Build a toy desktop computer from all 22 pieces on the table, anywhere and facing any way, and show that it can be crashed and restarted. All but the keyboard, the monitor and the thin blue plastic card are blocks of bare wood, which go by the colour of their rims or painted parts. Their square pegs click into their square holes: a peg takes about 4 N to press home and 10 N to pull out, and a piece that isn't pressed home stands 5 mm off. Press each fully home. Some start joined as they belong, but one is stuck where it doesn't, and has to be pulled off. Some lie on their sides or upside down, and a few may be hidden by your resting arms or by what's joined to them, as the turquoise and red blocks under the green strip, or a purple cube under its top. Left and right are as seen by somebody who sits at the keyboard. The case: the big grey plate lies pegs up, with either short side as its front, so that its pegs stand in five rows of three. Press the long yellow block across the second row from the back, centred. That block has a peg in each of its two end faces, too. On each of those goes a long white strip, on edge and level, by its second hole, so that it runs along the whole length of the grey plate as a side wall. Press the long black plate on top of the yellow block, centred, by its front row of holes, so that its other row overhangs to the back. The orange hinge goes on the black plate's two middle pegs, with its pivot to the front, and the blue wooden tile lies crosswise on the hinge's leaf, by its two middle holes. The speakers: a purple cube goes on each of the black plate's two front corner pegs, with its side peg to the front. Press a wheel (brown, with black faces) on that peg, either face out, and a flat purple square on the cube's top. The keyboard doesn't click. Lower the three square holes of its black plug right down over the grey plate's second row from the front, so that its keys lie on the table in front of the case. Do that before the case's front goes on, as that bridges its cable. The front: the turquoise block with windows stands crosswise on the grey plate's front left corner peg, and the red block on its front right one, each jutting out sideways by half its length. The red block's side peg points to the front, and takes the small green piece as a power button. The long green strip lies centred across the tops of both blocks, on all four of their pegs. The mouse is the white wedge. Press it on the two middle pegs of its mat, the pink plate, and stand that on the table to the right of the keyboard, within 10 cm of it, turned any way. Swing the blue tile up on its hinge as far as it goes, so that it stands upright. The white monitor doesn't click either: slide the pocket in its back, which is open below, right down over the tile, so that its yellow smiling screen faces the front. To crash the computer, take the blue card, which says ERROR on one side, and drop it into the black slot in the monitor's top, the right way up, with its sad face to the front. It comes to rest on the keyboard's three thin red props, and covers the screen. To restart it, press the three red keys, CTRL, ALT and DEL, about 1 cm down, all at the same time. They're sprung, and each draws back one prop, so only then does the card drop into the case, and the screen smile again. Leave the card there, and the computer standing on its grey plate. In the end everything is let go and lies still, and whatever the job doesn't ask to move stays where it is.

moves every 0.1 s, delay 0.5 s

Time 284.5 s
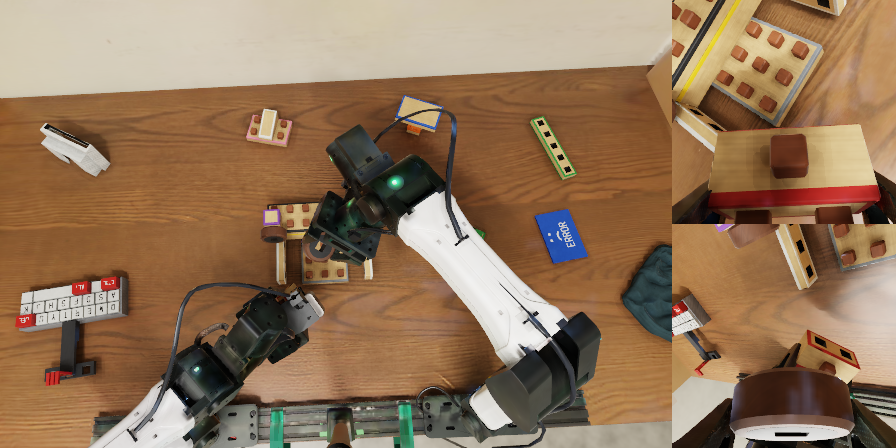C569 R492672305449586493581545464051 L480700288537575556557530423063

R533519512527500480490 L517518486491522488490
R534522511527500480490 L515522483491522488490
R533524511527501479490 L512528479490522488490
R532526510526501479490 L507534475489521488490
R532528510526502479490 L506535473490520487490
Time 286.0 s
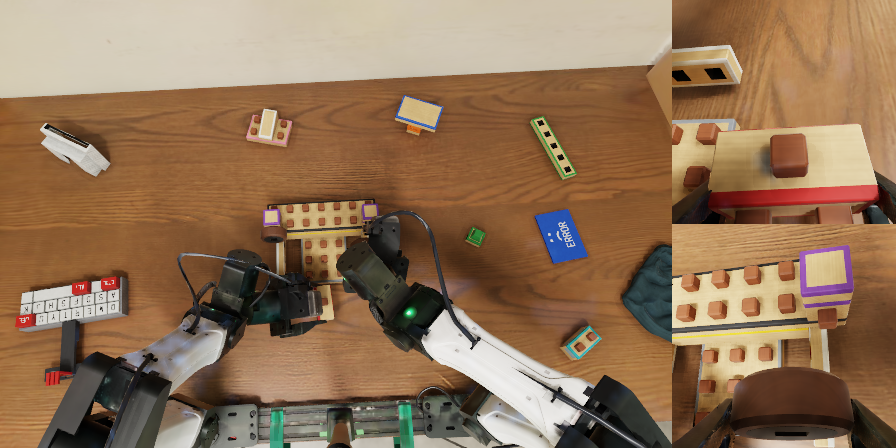C569 R511698312485572568598518502051 L493714291583554515511511401063

R513507502508504489490 L495523475489503500490
R512507501508504490490 L495520476490503500490
R512507501508504490490 L495519476491503500490
R512506501506504491490 L495516477491503499490
R512504501505504492490 L495513477491503499490
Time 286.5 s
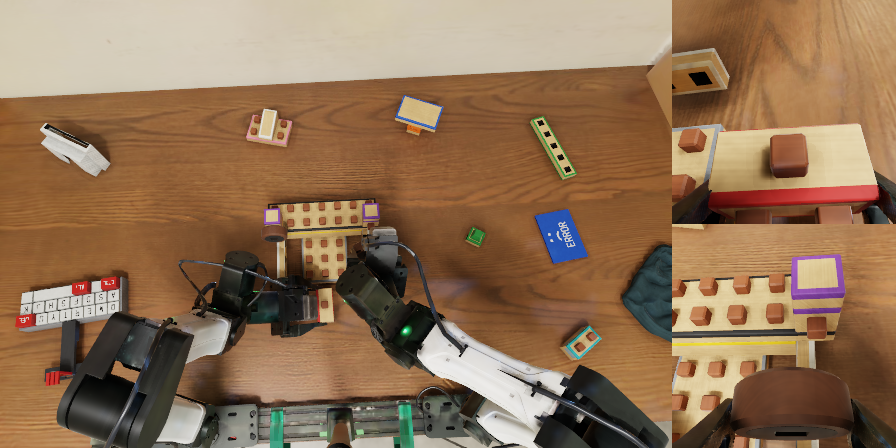C569 R513702313491561579599510504051 L493718290588547510505512401063

R511501501504504493490 L495510477491503499490
R510501501503504494490 L496509477492503499490
R509502500503504495490 L496508477492503499490
R509502500503504495490 L496509477492503499490
R509502500503504495490 L495509477491503499490
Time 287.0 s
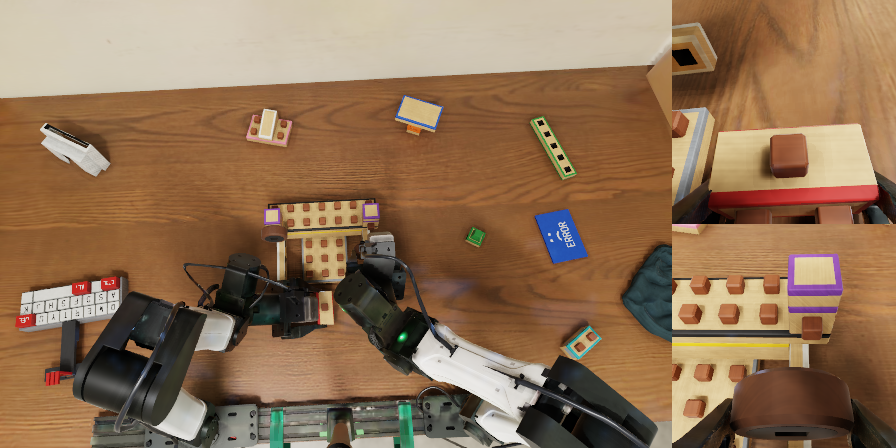C569 R513704313493556583600504505051 L493722290587547509505510401063

R509502500502504495490 L495509477491503499490
R509502500502503495490 L496509477491503499490
R509502501502503495490 L496509477491503499490
R509502500502503495490 L496509477491503499490
R509502500502504495490 L496509477491503499490
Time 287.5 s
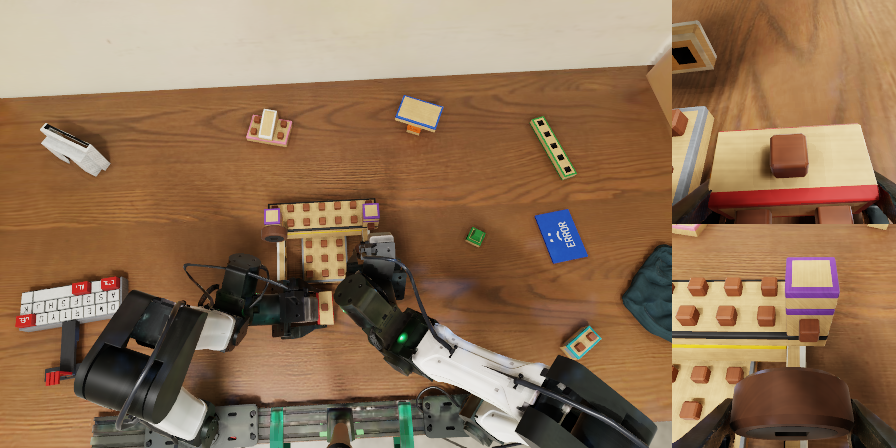C569 R514704313494555583600503505051 L493722290588547510505511401063

R509502500502504496490 L496509477491503499490
R509502501502504496490 L496509477491502499490
R509502501502504496490 L496507481493502499490
R509502501502504496490 L498503488495501499490
R509502501502504496490 L499502492497501500490
R509502501502504496490 L499502492497501500490
R508501500502503496490 L499502493497501500490
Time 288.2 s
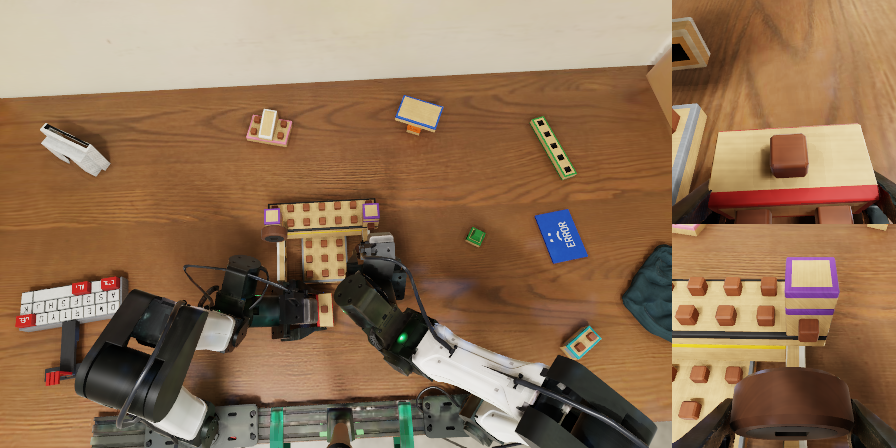C569 R514704313494555583600503505051 L493723288588548508504508400063

R506501500502502497490 L499502493497501500490
R503500500 L499502493497501500490
L499502493
L499502493
L499502494
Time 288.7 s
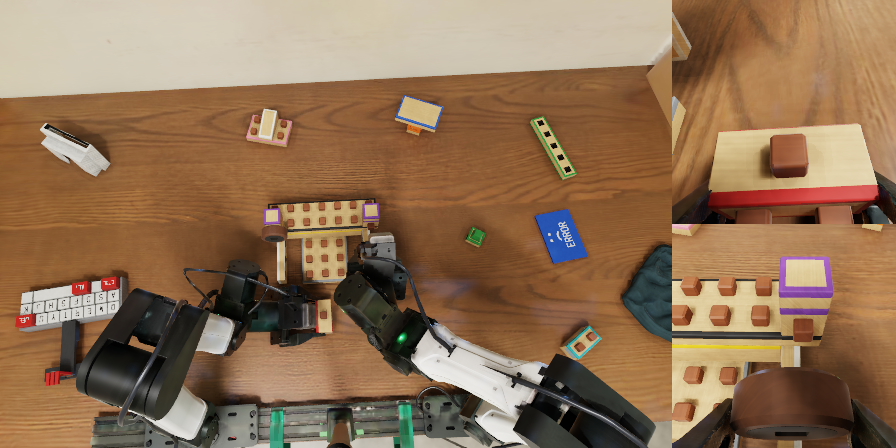C569 R515704313497555584600501503051 L492724286588547506504506400063

L499502494
L499502494
L499501494
L499501494
L499501495
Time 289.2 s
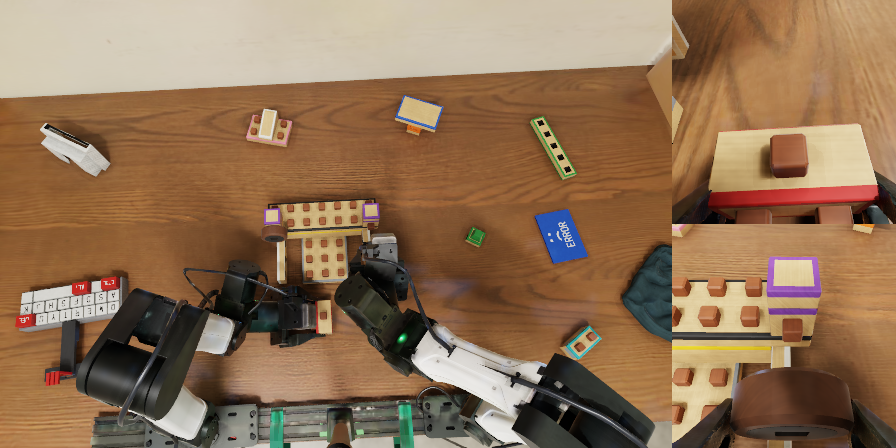C569 R516704314499554584600500502051 L492724285588547506504505400063

L499501496
L499501496
L499501496499500500522
L499501496499500500522
L499501497499500500518
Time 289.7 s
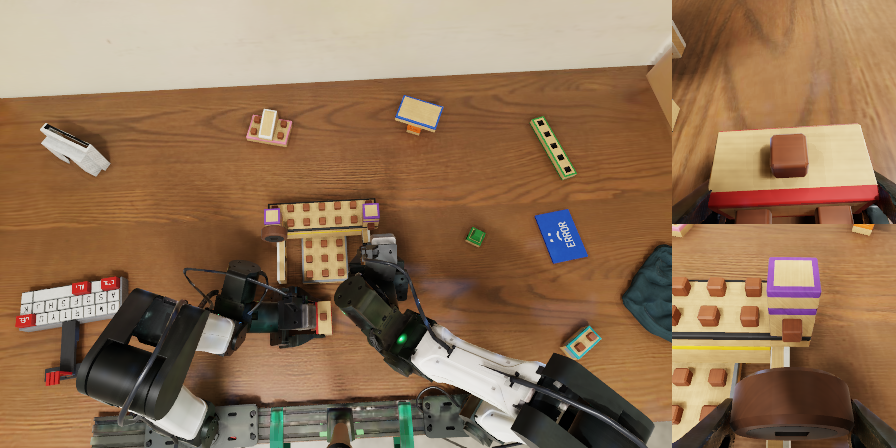C569 R516704313499553585600499502051 L492724285588547505503504400063

hold
hold
hold
R501496500497500502490 L501486504502500499500
R502493499494499504490 L503472509504500499500
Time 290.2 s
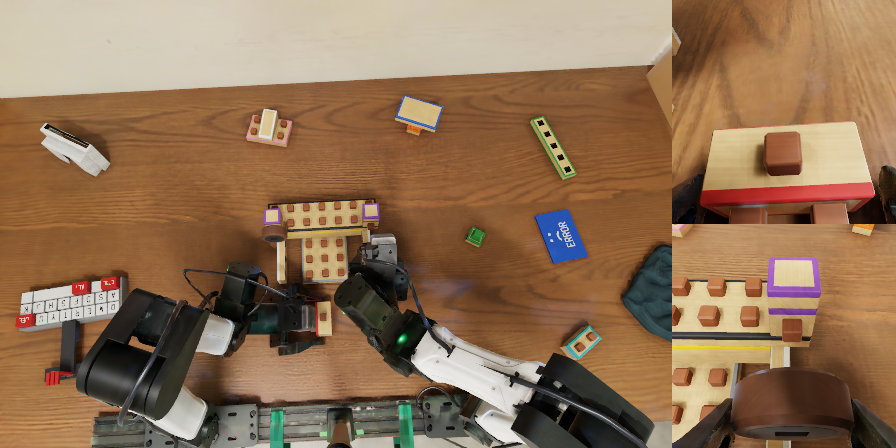C569 R516704313499553585600499502051 L492724284588548504503504400084

R500488500493498506490 L504465514507499499500
R498473504494498511490 L503455516510499498500
R499464505494498513490 L500450510508499500500
R504458504493498515490 L495449508507499501500
R506456502493497515490 L492450511509499502500
R509459501493496515490 L492454521509499504500
R509462499493495514490 L495454530510500505500
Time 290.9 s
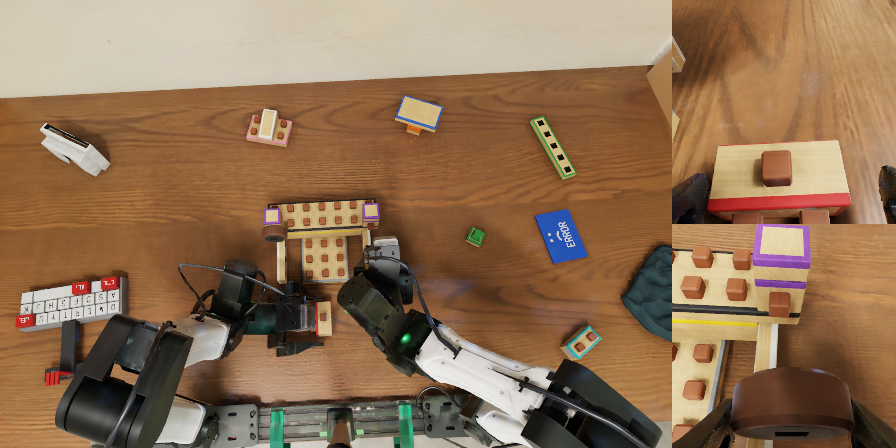C569 R519706311500560580600495504051 L492718283588548503503501400084

R507468499494494512490 L497460533511500505500
R505472499495494511490 L499467538511500505500
R506475498495494510490 L500475542508500505500
R508475498496494510490 L501478548506499506500
R502476500499494509490 L500484536505499505500
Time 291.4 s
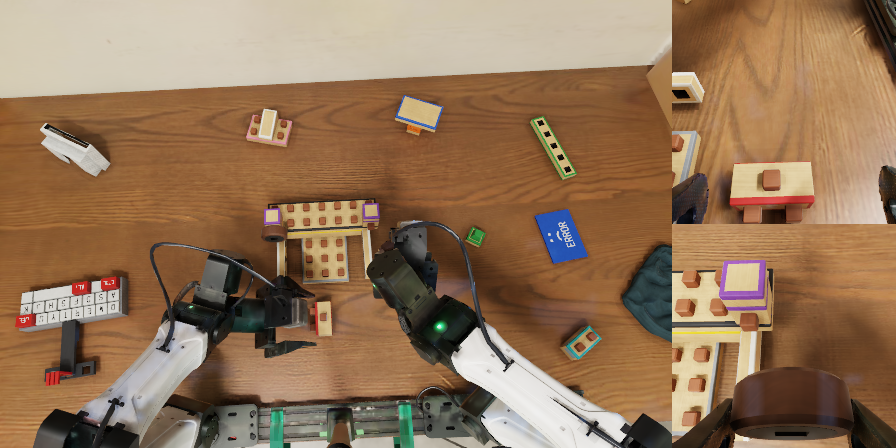C569 R526695310495570571600505502051 L489702282586552502504497400084

R502478499499494509490 L501487537505499505500
R505480498497495508490 L501489541504499505500
R509480498497495508490 L502489549504499506500
R503479500500495508490 L501491537504499504500
R502480499500494508490 L501497537504499505500
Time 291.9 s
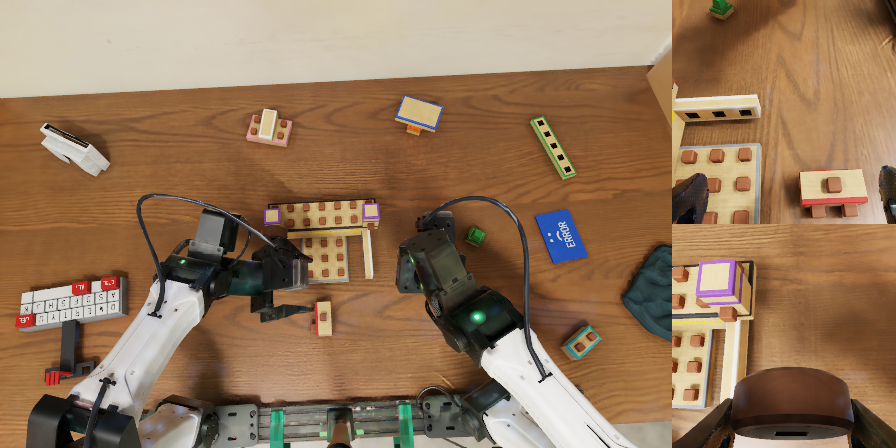C569 R533690309488577562599513503051 L489691296583556504503502400084

R504482498498495508490 L500501540502499506500
R507482499497495509490 L500505548502499507500
R502482501500495508490 L499503536503499505500
R500486501499494508490 L497508534503499506500
R500488499497494508490 L496511534502499506500
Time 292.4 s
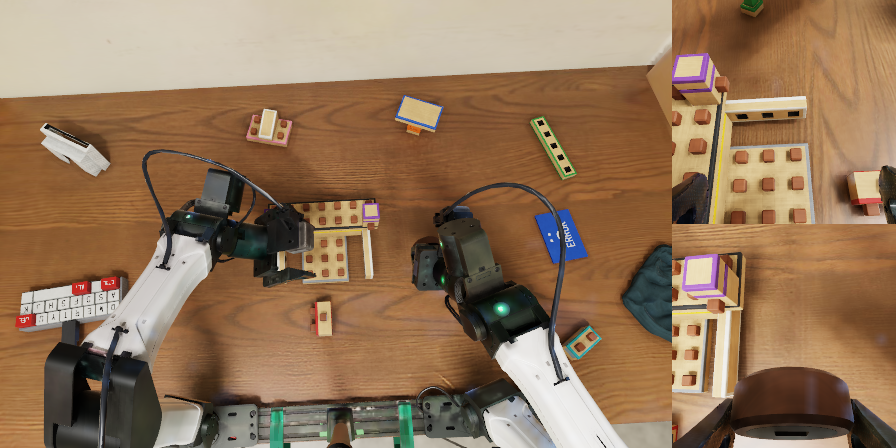C569 R539688308484581556598517503051 L490688309580560504503502400084

R502489500497495508490 L496515537501499507500
R500487501498495508490 L495515532501499507500
R497487502500495506490 L496508524503500505500
R496487503500496506490 L499507518503500504500
R496487502500497506490 L501508515503500503500
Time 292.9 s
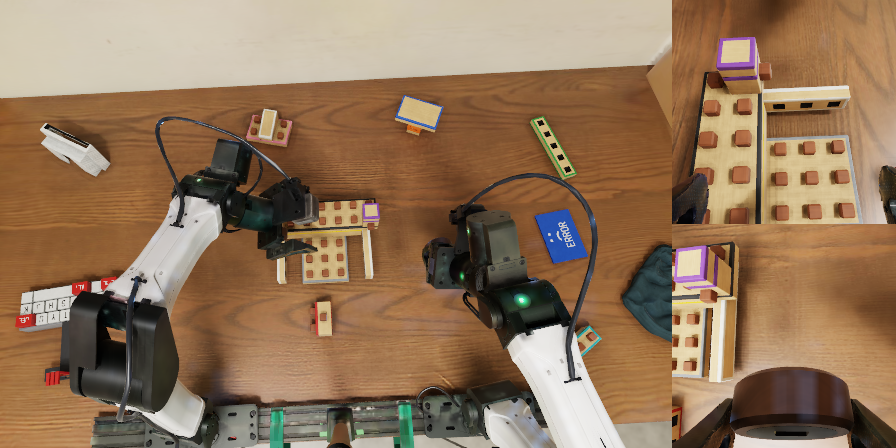C569 R543687307479584550597523503051 L490691322577564503503500400084

R497487502499497507490 L502510513502499503500
R497487503500497506490 L503509512503499503500
R496487504500497506490 L504507512503500503500
R496487503500498506490 L504508510502499503500
R497487503500498506490 L504509511
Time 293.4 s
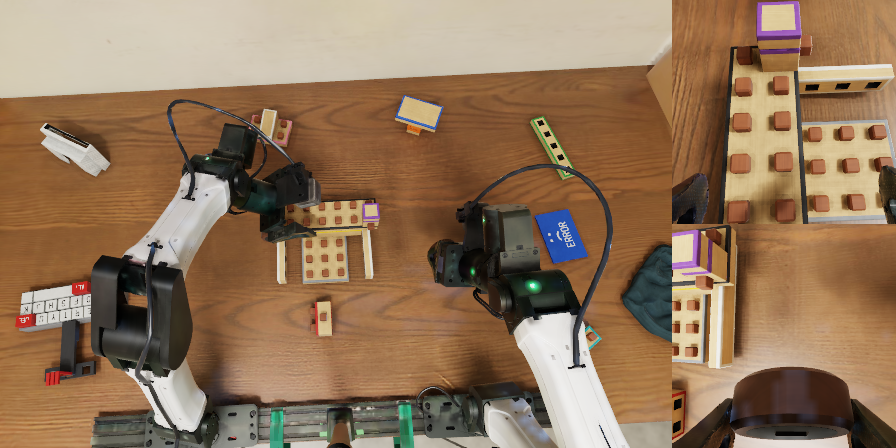C569 R545688306474586543596527504051 L489697331573568502504499400084

R497488503501498506490 L505507510
R497487503501498505490 L505506508
R496487503502499505490 L504504506
R496487504503499504490 L504502505
R497487504503499504490 L505501505
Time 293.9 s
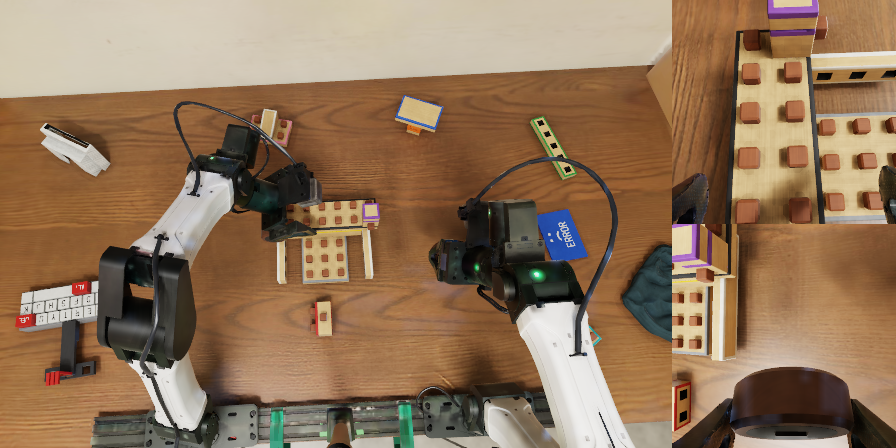C569 R546688306471588539595529504051 L489701333572569503504500400084

R497487504503499504490 L504501505
R497487504503499504490 L504501505
R497487504503499504490 L505501505
R497487504503500504490 L504501505
R497490503502500503490 L504501505
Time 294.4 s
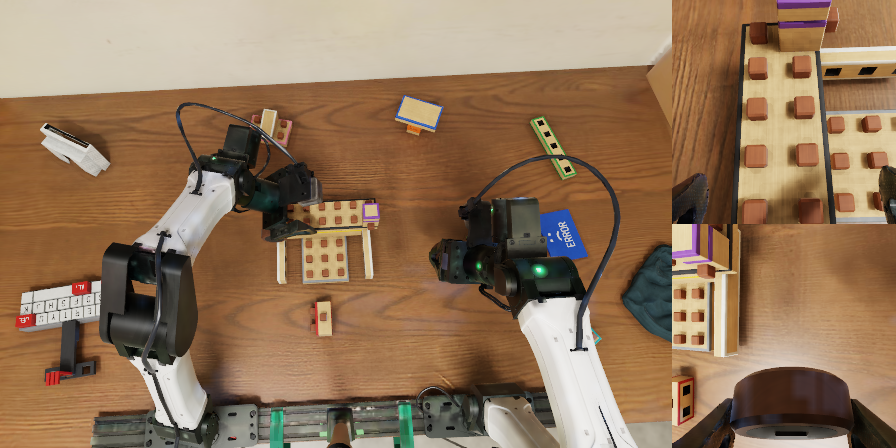C569 R546688305470588537595531504051 L489703334572570504505500400084

R498492502501500503490 L505501505
R498492502501500503490 L505501505
R498492502502500503490 L504501505
R498492501 L504501505
R498492501 L505501505
R498492501 L505501505
R498492501 L505501505
R498492501 L504501505
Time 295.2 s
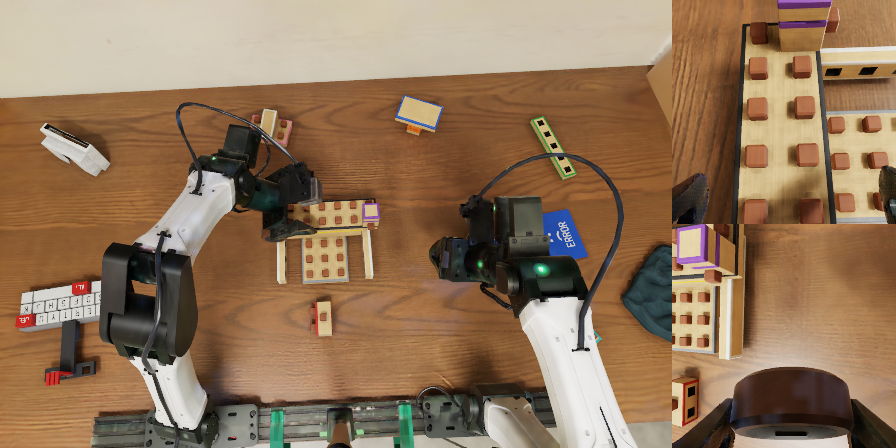C569 R545687306469587538595532505051 L489703334572570504505500400084

R498493501 L504501505
R499494501 L504500505
R499496500 L504498505
R500496500 L504498505
R500496500 L504498505
R500496500 L504498505
R500496500 L504498505
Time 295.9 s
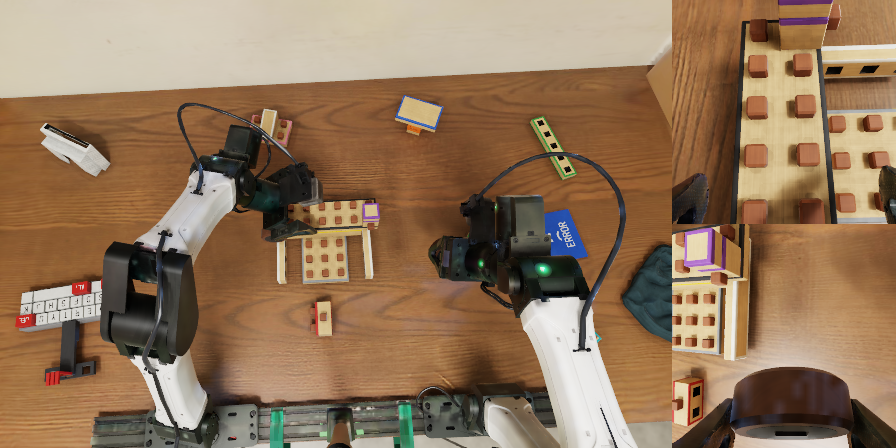C569 R545686306467586538594534505051 L489703334571570504505500400084

R500497500 L504498504
R500497500 L502499502
R500497500
R500498500
R500498500
R500498500 L508507501
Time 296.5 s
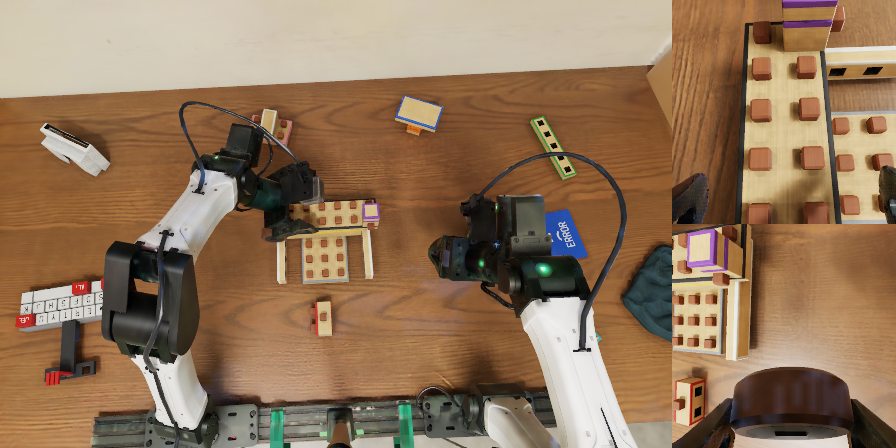C569 R545685306467586538594534505051 L489703335571570504505501400084

R500498500 L515514501
R500498500 L519520498
L516522494496500501500
L511522492495499502500
L504518492495499502500
L503516492495499502500
L502516492495499501500
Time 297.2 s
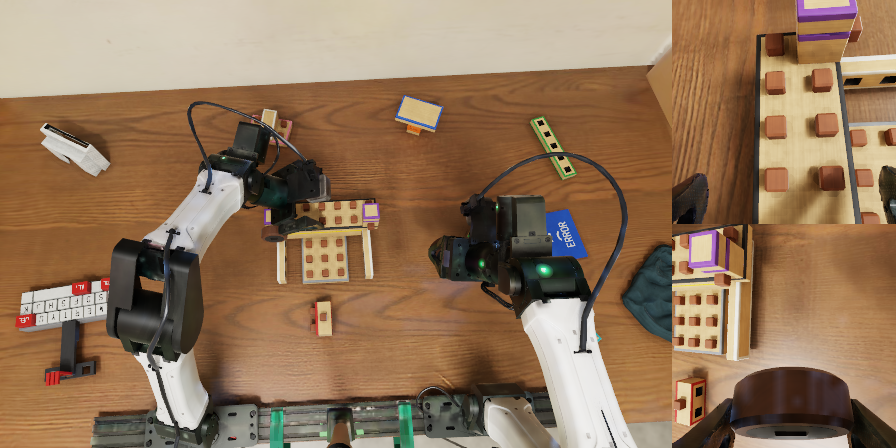C569 R545685306466586539594534506051 L493704337571570507504505400084

L504516492496499501500
L504516492496500501500
L503516491496500502500
L503517491496500502500
L502514492496499501500
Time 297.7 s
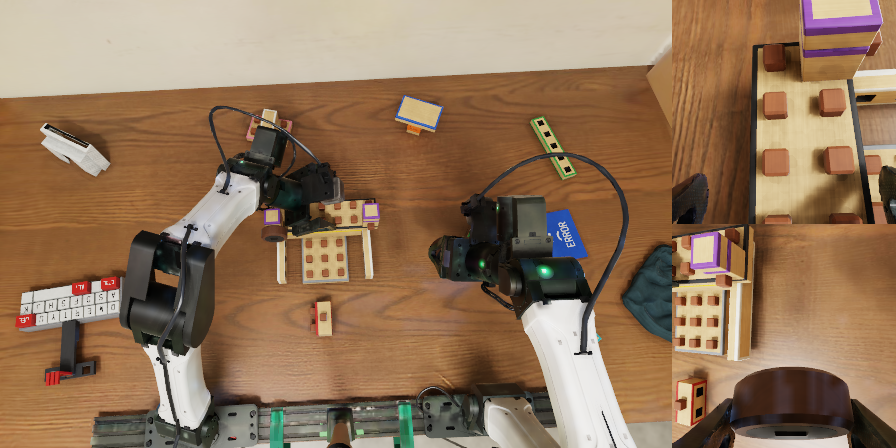C569 R545685306466586539594534506051 L498708338571570506504504400084

L500512492496499501500
L497512491496499501500
L496511491496500502500
L496511490496500502500
L497510491496500502500
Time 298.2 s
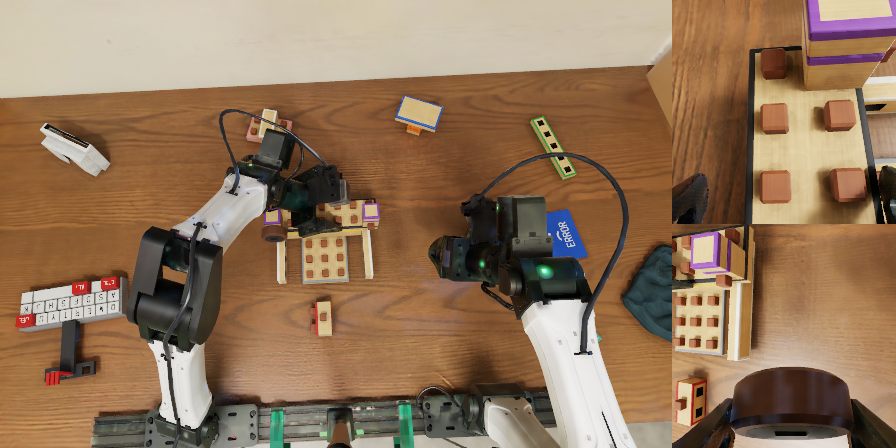C569 R545685306466586539594534506051 L501711338571570506504504400084

L497510491496500501500
L497510491496500501500
L497509491496500501500
L497509491496500501500
L497509491496500501500
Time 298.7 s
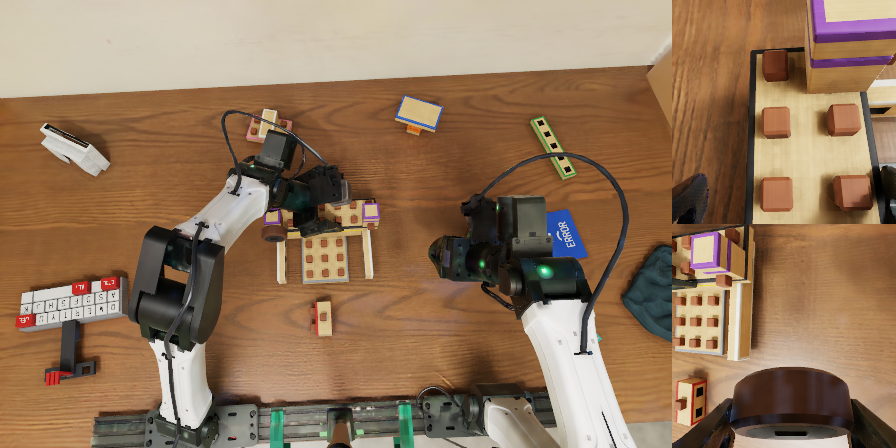C569 R545685306466586539594534506051 L502712338571570506505504400084

L497509491496500501500
L497509491496500501500
L497508492497500501500
L498506494
L499502497
L499501498
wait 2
L500500499500500500480
L500500499500500500480
L500500499500500500491
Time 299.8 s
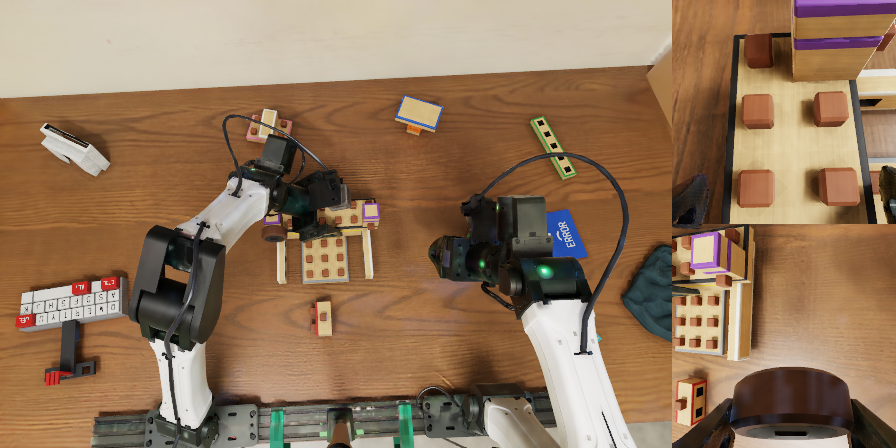C569 R545685306466586539594534506051 L501714336570571504505501400084

hold
hold
hold
hold
hold
hold
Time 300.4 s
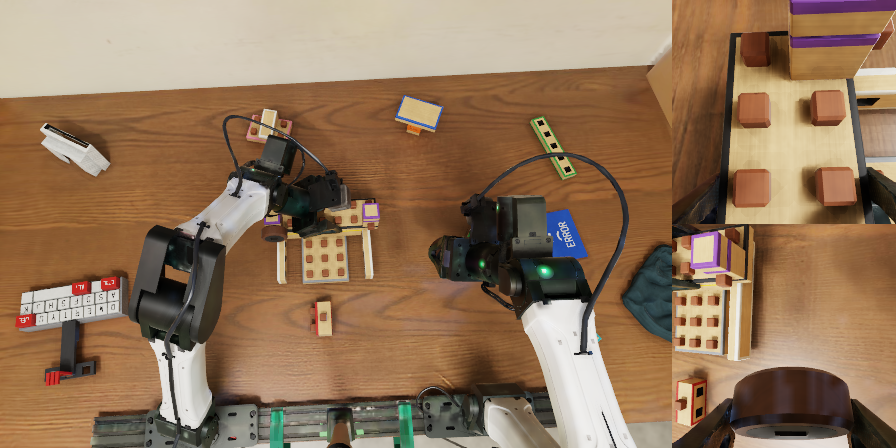C569 R545685306466586539594534506051 L501714336570571504505501400065

hold
hold
hold
L500499501500500500460
L500498501500500500460
L500498501500500500460
L500498501500500500460
L500498501500500500460
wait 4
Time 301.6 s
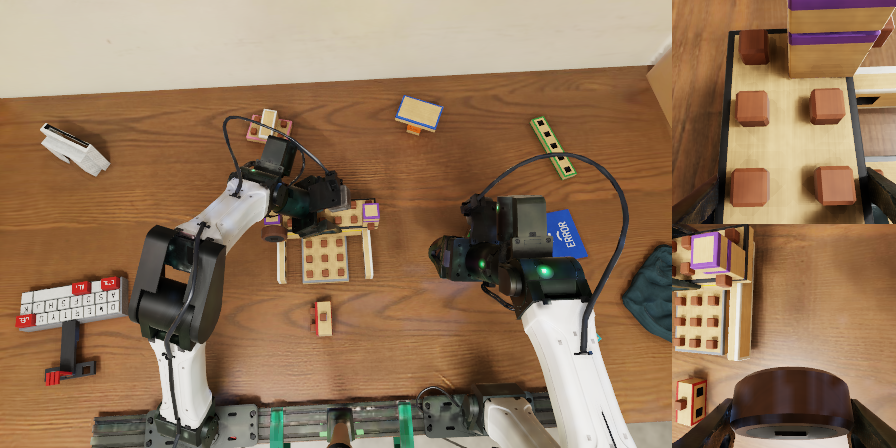C569 R545685306466586539594534506051 L501714336570571504505501400063

L500498501
L501498502
L500498502
L500498501
L501498502
L501498502
L500498502
L500498502
L501498502
L501498502
L501498502
L500498501
L500498501
L500498501
L500498501
L500498501
L500498501
L501498502
L501498502
L501498502
L501498502
R495497501507502496490 L498505499499500502490
R489495502514505492490 L495512497498499504490
R479498500516507489490 L492518496497499506490
R476508498511510488490 L490524494496498507490
R475516501509513488490 L488529493495498509490
R476519504509515488490 L485535491494497511490
R491517503506515490490 L486534491494498511490
R493522506507515490490 L484539490493497512490
R487526509509514489490 L482543489493497513490
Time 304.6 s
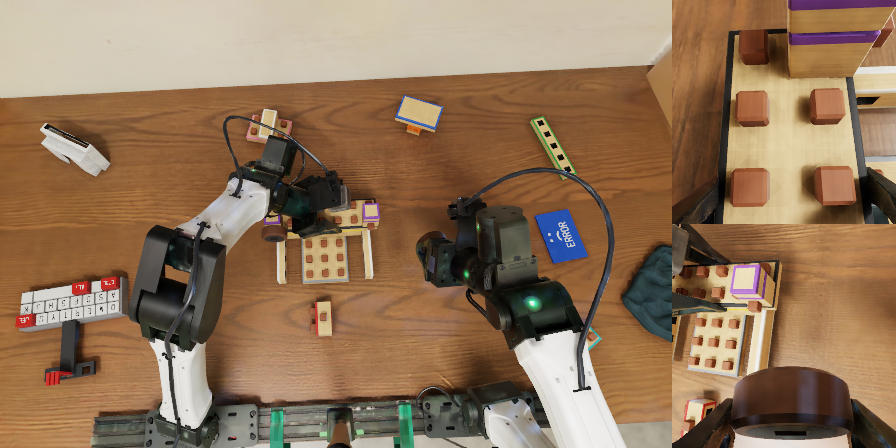C569 R537679307468578554595529513051 L501714336570571504505501400063

R481529507509512488490 L480546488492497514490
R487536509510513487490 L480545488492497514490
R492539513513514487490 L480545488492497514490
R497540512512513486490 L480545488492497514490
R509540513511512485490 L481545488492497514490
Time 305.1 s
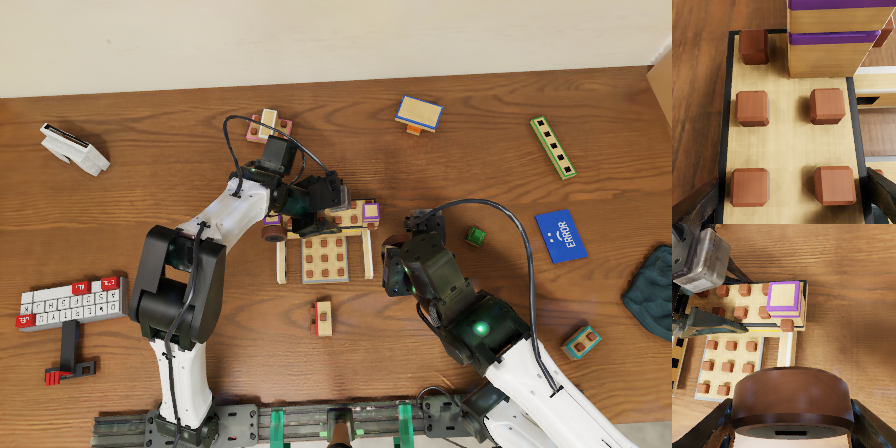C569 R523682308478571566597521510051 L501714336570571504505501400063

R517535515511510487490 L481545488492496514490
R520532513510509487490 L480545488492496514490
R520530509505506486490 L480545488492497514490
R519526507502504487490 L480545487492497514490
R518522507501503489490 L480545488492497514490
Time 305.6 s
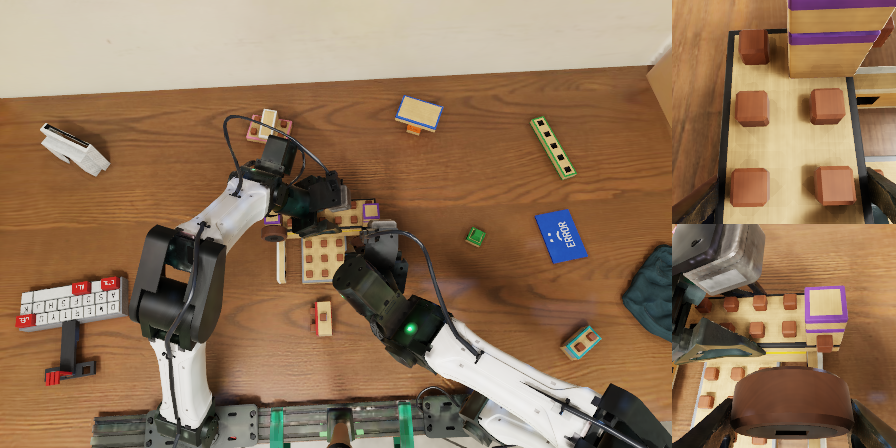C569 R511694313490562578599512504051 L501714336570571504505501400063

R516520505501503491490 L481545488492496514490
R515521502500503491490 L480545488492496514490
R514520501499502492490 L480545488492496514490
R514519501499502492490 L481545487492496514490
R513519501499502492490 L480545487492496514490
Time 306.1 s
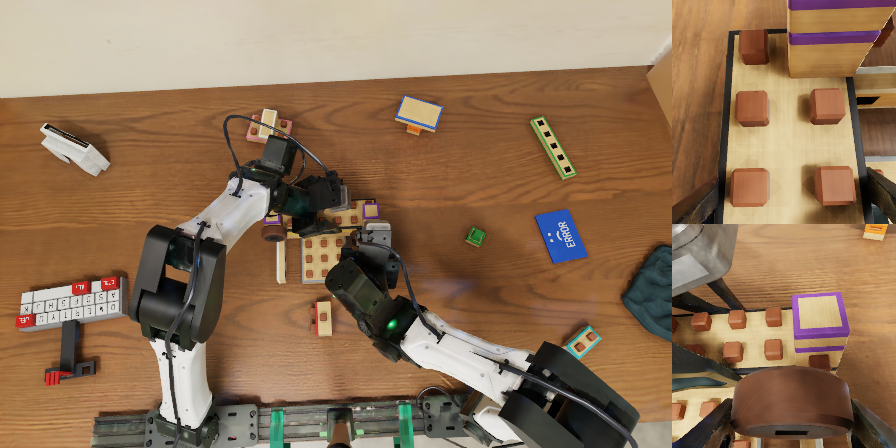C569 R511701319497553585600508498051 L501714336570571504504501400063

R512519499499502493490 L480545487492496514490
R512517497499502493490 L480545487492496514490
R512514496498502493490 L480546487492496514490
R512513496498502493490 L480545487492496514490
R511513496498502494490 L480545487492496514490
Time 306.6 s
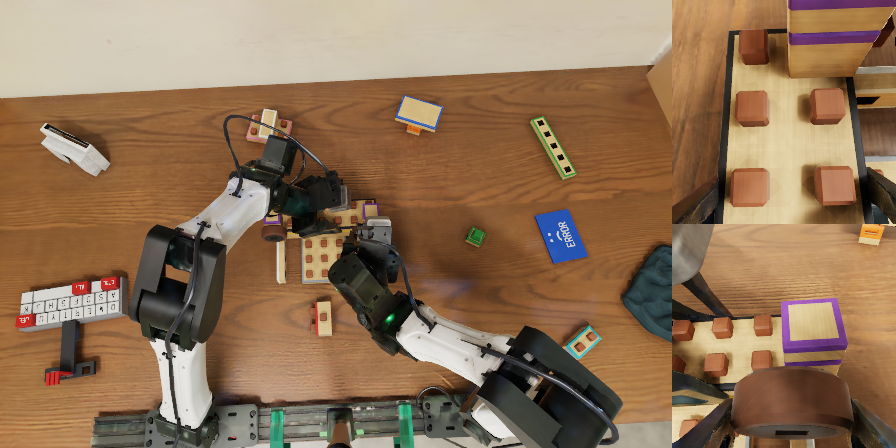C569 R513704323499551586600506497051 L501714336570571504504501400063

R511513496498502494490 L480545487492496514490
R511513496498502494490 L480546487492496514490
R511513496498502494490 L480545488492496514490
R511513496498502494490 L480546487492496514490
R511511496499502494490 L480545487492496514490
R507505497500501496490 L480545487492496514490
R504501499 L480546487492496514490
L481545487492497514490
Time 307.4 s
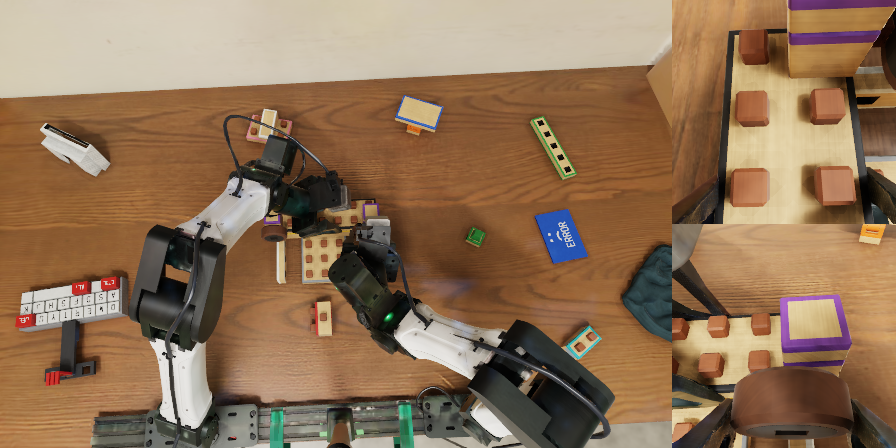C569 R513706323500551586600505497051 L501714336570571504504501400063

L480545487492497514490
R503499500 L480545487492496514490
R504498500502502499490 L481545487492496514490
R503498502 L480546487492496514490
R502498503501500500490 L480545487492496514490
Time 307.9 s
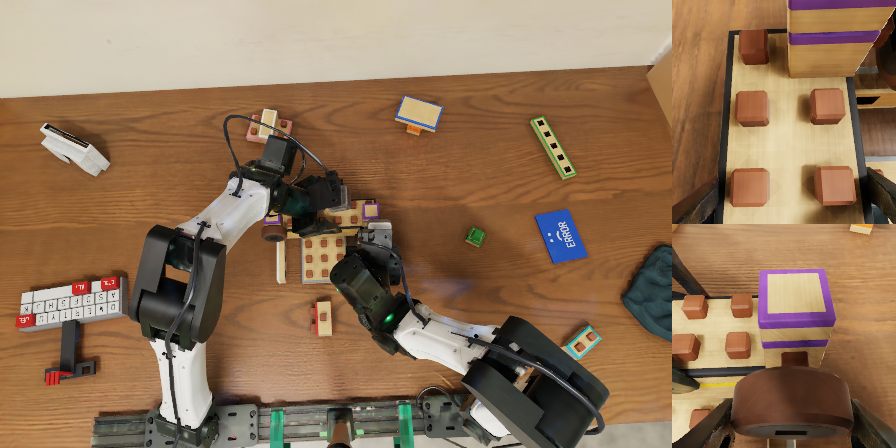C569 R515709322503553585600500496051 L501714336570571504504501400063

R501498504 L480545487492496514490
R500499504500498500490 L481545487492497514490
R498500504499496500490 L481545487492497514490
R500500500500500500490 L480545488492496514490
R500500500500500500490 L480545488492496514490
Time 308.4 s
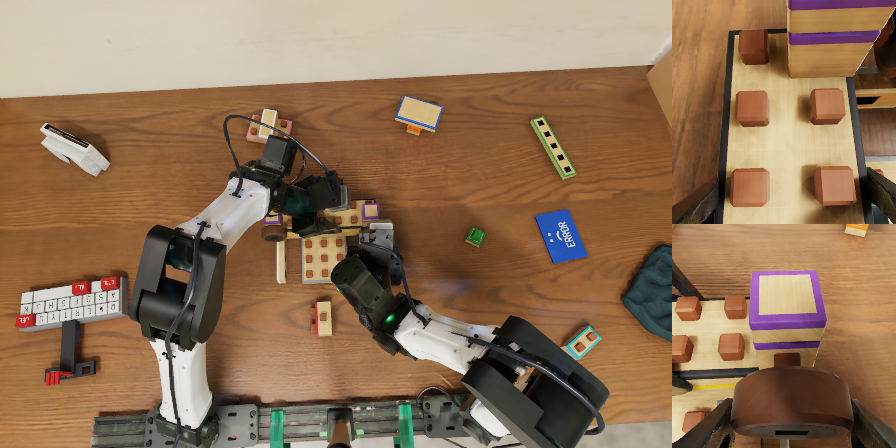C569 R516709323505552585600499495051 L501714336570571504504501400063

L480545487492497514490
L480545487492497514490
R496500499500499501490 L481545488492497514490
R491501497500497502490 L481545488492496514490
R494499498501499502490 L480545488492496514490
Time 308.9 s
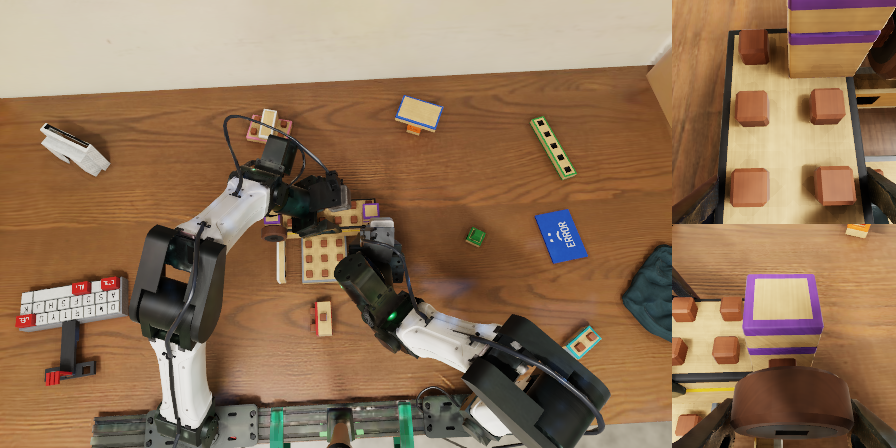C569 R517709323504552585600498497051 L501714336570571504504501400063

R498497499502502502490 L480545487492496514490
R500499500 L480545487492496514490
R502500500500502502490 L480545487492496514490
R499502501498499501490 L480545487492496514490
R495502501498496502490 L480545487492496514490
R492499500499496501490 L480545487492497514490
R491495500502497501490 L480545487492497514490
R495492501504501501490 L481545487492496514490
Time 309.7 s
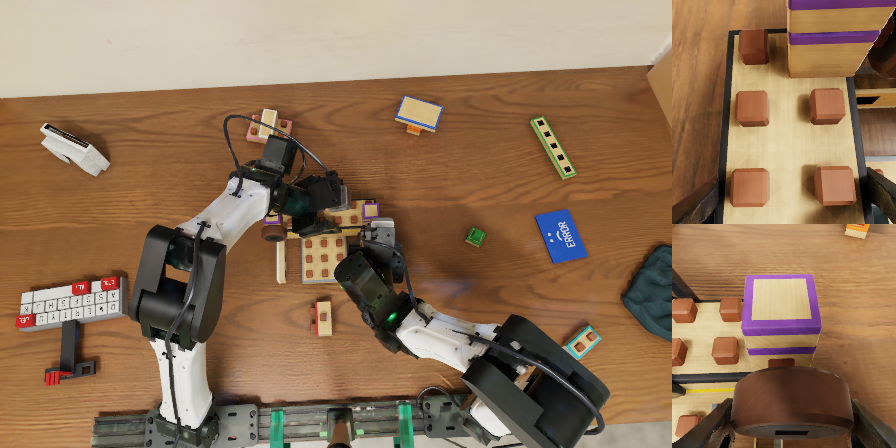C569 R517709323504552585600498496051 L501714336570571504504501400063

R500490502505504502490 L481545488492496514490
R502493503503504502490 L480545487492496514490
R504496504501504502490 L480545487492496514490
R499498504500500502490 L480545487492496514490
R495498504499497502490 L480545487492496514490
